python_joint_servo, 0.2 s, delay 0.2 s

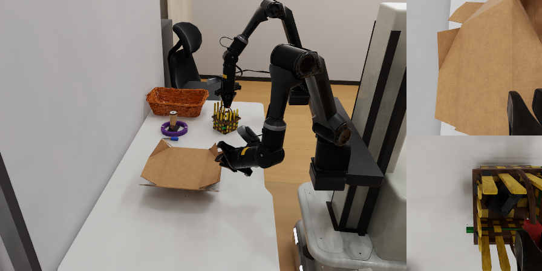R joints 13 114 -55 3 32 53, 316 -229 125, 2 3 -100, -71 -71 -3, 9. L joints 34 117 -29 80 -60 52, 314 291 164, 63 -59 -51, -66 -6 -75, 16. Camera 276 1183 758, 9 -87 -49, -99 -11 0
right.servo_j([0.231, 1.985, -0.967, 0.049, 0.563, 0.918])
right.gripper.move(0.009)
left.servo_j([0.587, 2.044, -0.509, 1.401, -1.053, 0.906])
left.gripper.move(0.016)

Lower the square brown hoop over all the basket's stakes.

right.servo_j([0.233, 1.997, -0.971, 0.050, 0.552, 0.915])
right.gripper.move(0.000)
left.servo_j([0.722, 2.105, -0.568, 1.583, -1.068, 0.958])
left.gripper.move(0.017)
